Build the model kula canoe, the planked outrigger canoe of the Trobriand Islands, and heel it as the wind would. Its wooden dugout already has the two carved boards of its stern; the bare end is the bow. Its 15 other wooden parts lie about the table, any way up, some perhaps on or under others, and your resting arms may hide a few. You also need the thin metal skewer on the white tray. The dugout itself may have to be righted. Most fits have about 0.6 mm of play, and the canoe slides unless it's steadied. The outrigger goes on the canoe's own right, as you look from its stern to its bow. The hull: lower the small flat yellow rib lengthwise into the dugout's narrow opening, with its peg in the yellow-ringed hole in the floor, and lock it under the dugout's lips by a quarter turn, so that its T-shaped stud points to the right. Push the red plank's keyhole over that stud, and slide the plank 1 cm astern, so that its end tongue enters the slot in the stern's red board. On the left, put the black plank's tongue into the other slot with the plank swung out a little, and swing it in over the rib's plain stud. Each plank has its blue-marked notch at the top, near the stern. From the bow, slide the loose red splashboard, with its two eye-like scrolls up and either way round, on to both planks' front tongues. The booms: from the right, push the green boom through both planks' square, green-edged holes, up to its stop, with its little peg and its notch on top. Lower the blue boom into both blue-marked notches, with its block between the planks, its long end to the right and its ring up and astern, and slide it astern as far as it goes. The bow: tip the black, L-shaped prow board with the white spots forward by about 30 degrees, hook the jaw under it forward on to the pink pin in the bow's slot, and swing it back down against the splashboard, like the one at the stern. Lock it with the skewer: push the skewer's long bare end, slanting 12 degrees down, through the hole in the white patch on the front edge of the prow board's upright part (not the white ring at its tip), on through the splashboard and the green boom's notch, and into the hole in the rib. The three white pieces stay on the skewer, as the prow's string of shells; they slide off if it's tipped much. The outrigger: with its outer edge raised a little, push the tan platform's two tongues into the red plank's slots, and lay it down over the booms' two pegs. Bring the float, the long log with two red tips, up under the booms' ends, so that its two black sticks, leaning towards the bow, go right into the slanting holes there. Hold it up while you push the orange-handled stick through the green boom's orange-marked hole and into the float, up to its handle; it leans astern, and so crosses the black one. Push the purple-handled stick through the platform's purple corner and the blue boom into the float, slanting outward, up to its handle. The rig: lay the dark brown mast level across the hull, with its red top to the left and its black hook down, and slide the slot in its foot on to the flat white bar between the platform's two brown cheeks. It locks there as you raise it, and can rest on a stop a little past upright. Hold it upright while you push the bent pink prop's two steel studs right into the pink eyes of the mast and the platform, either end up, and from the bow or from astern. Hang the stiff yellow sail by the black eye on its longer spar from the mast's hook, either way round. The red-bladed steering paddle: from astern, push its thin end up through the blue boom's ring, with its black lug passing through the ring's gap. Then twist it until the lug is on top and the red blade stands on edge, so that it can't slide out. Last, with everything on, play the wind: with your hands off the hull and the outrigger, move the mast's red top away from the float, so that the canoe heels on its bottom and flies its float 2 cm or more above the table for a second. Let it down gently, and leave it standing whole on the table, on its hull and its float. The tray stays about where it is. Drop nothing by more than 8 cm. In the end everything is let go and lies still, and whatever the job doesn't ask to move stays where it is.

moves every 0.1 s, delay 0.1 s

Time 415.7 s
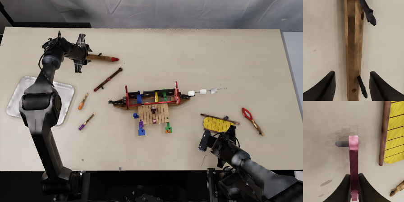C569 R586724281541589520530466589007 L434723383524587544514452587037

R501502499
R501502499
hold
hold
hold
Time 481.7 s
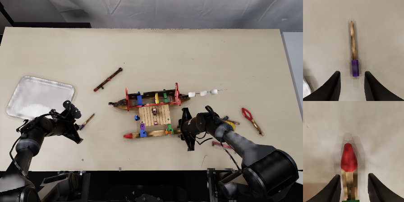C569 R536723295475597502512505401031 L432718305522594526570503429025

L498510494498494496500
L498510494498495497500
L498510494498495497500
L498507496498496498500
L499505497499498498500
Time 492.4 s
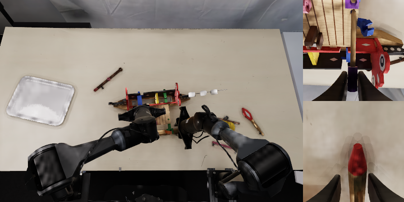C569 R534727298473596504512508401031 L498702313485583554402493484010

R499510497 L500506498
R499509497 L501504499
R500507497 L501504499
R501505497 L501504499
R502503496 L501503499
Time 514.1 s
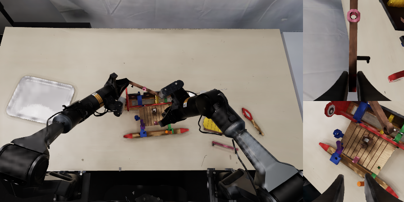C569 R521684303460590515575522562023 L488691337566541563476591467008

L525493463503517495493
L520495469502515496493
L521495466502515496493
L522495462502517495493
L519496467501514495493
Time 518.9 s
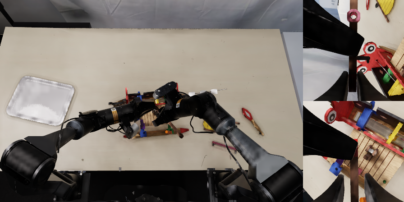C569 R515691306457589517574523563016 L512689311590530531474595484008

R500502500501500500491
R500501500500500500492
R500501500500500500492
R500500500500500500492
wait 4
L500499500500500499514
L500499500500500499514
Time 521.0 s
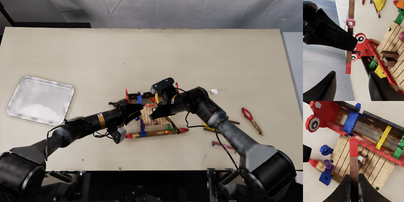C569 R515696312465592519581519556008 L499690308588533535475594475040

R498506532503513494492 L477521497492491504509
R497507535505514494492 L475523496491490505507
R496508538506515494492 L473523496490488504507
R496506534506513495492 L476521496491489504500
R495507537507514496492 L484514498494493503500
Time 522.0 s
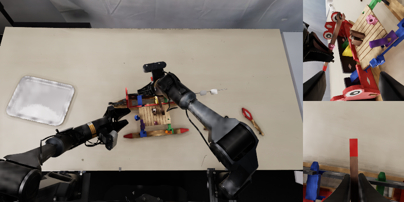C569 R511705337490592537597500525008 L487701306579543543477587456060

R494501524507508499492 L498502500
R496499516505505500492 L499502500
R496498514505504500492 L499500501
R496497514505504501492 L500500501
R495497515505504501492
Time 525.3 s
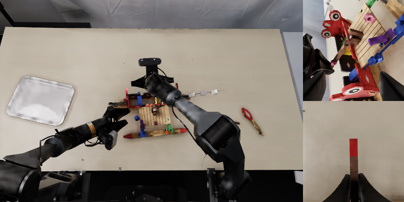C569 R507709347499587549599496510008 L487701306578544543475587456060

R499500498
hold
hold
hold
hold
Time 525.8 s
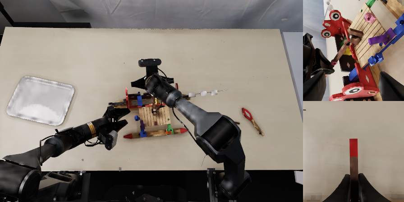C569 R507710347498587549599496510008 L487701306578544543475587456060

hold
R501500499
R501501498500499501492
R501501497
R500499497
R500498497
R500499496
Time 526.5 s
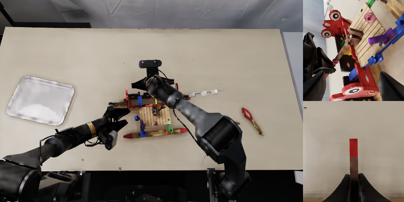C569 R507710346497587549599497511008 L487701306578544543475587456060

R501499495
R501499495
R501499495
R501500495
R502501495
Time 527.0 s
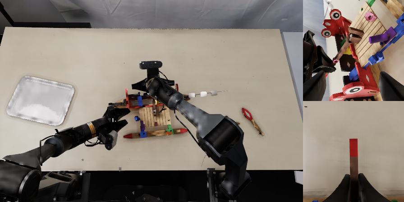C569 R507710344496587549599498511008 L487701306578544543475587456060

R502501495
R501502495
R501501496
R501500498
hold
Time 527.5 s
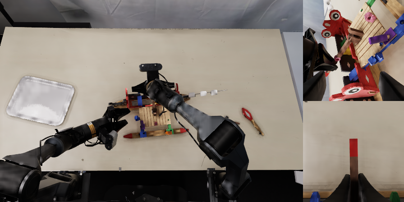C569 R507710342497587549599498511008 L487701306578544543475587456060

hold
hold
R501497499501500499509
R501494499
R501492498501501500500
R502490498
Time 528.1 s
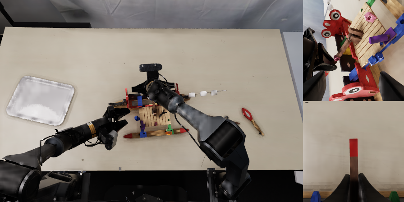C569 R507710342497587550599497511009 L487701306578544543475587456060

R502489498502502500500
R502487498
R502483496503501500500
R502478493504501500500
R503475491505501500500
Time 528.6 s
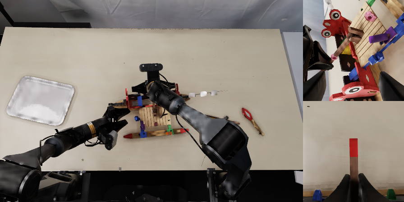C569 R508706341497585552599497510009 L487701306578544543475587456060

R503474490505501500500
R503476488505501501500
R504478486505501500500
R504479485505501500500
R504480484505501500500
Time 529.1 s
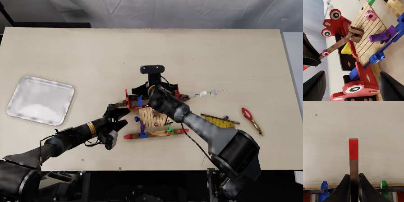C569 R508697337496581559599497511009 L487701306578544543475587456060

R504482482505501501500
R504483481505502501500
R504485480505502500500
R505487480504502500500
R505489479504502500500
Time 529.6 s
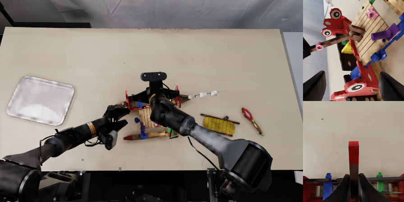C569 R509691329495576565599498511009 L487701306578544543475587456060

R505491478504502500500
R505493477505502500500
R505496477505502500500
R505499476504502500500
R505501476504502500500
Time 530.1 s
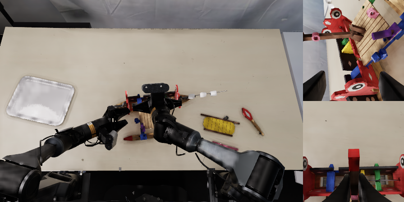C569 R510687320494570571599497511009 L487701306578544543475587456060

R505504476504502500500
R505506476503502500500
R505508478503502500500
R504510480502502500500
R504511483
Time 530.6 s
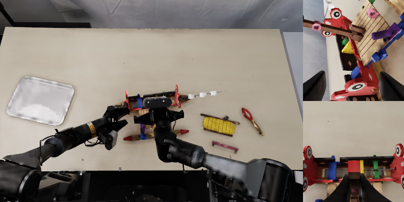C569 R511686311493565576599498511009 L487701306578544543475587456060

R503510489500502500500
R503510491
R503511491500502499500
R503512490
R503512490500502499500
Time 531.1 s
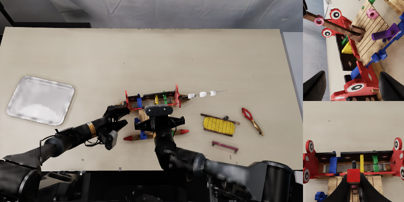C569 R511687307493562578599498510009 L487701306578544543475587456060

R503513490
R503512492
R503511495
R503510497
R503510498
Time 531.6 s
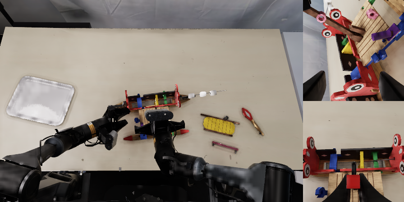C569 R511688305493560579599498510009 L487701306578544543475587456060

R503510498
R502510498
R502509498
R502509498
R502509498
R501506499499501499500
R501503499499500500500
R501503499
R501504499
R500503499
R500503499
R500503500
R500503500
R500503499
R501503500
R501502500
R500502500
R500502500
R500502500 L490498512499493501500
R500502500 L481496524499486502500
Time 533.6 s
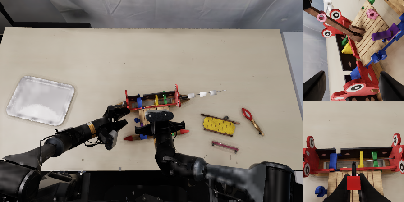C569 R512688304493560579599498510009 L487701306578544544475586456060

R501502500 L479496527499485502500
R501502500 L474493529498482501500
R500502500 L471492530498481500500
R500502500 L474492526498483500500
R501502500 L471491526498482500500
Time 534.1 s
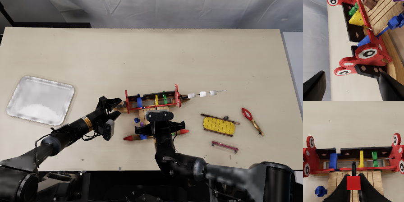C569 R512688304493560579599498510009 L478700318566547558483585450060

R501502500 L468489526497481499500
R500502500 L472490522498483499500
R501502500 L470490521498482498500
R501502500 L466488521498481498500
R500502500 L470489517498483498500
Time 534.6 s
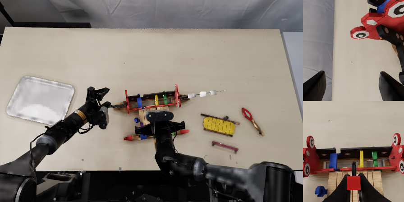C569 R512688304493560579599498510009 L466697328551549571496583445060

R500502500 L468488516498482497500
R501502500 L464487516497480496500
R501502500 L470488513498484496500
R500502500500501499514 L468487511498483496500
R500502500500501499511 L464486510498481495500
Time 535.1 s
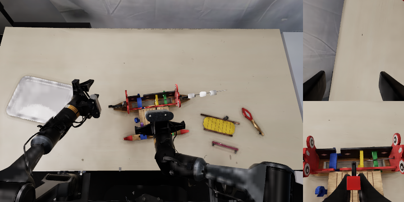C569 R512688304493561579599498510011 L453694335534551579512581443060

R500500500500501500505 L471488508498484496500
R500484510 L468487506498482494500
R499471518 L464485506498480493500
R499473516 L471487504499484495500
R498465514 L472488502499484494500
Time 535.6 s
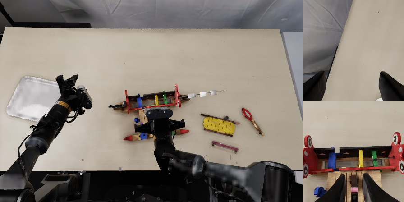C569 R511687306494563578600498509020 L440690339518552584531578445060

R498458512 L470488500499483494500
R500459511503501501500 L472488500499485495500
R507457509502500498500 L472489498498485494500
R513455506501499495500 L470489496498484493500
R513459505500499495500 L474490496498485493500
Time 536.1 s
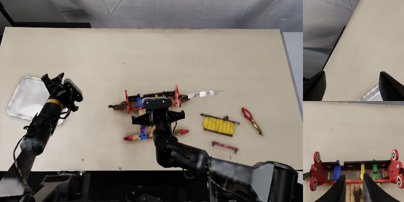C569 R510675310493563578599497511020 L428686340503554584548573452060

R524477506498497490500 L472491494498484493500
R535496507496495485500 L469492491497481491500
R529500506498495488500 L477494493498485493500
R530508504497495487500 L478496491498485492500
R532513504496494486500 L477496490498484491500
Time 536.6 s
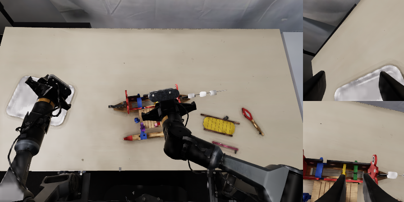C569 R519671312499567574597483517020 L417685338491558581565565461060

R529511504496494488500 L480496490498486492500
R529512502496492488500 L480497489498485492500
R530514501495491488500 L480498487497484491500
R527511501496492490500 L482498488497486492500
R528513499495491490500 L482499487497486492500
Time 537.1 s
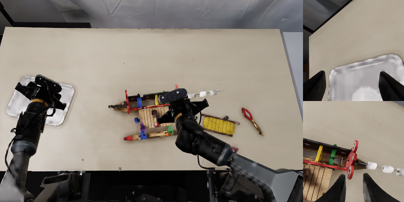C569 R532679312507573568590466528020 L408686334482563575579555473060

R530515497495491489500 L483500485497485491500
R527513497496491490500 L485500486497487491500
R528514495495491490500 L486500485497486491500
R530516494494490491500 L487499484497486490500
R528514494494490492500 L488499485497487491500
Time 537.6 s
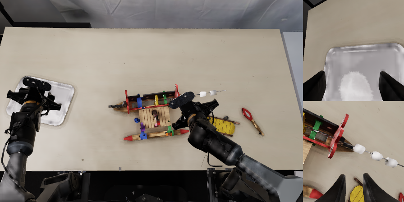C569 R545687310511579561580456542020 L402687329476570567589543486060

R527516491494489492500 L489500484498486490500
R528517489494489492500 L491500484498486490500
R526516489495489492500 L492500484498486491500
R526517488494489492500 L493499484498486490500
R526518486494488493500 L493499483497486490500
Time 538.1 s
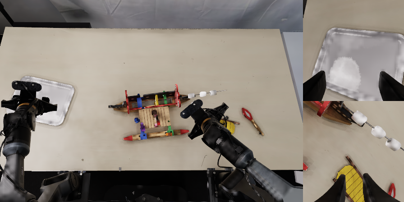C569 R558696304514584552567453558020 L397689323474577559595531502060

R525518485494488494500 L494499483497487490500
R524519483494487494500 L496499483498487490500
R523520481494487495500 L498499483498486489500
R522520481494487495500 L498499483498486489500
R520521479495487496500 L499499483498486489500
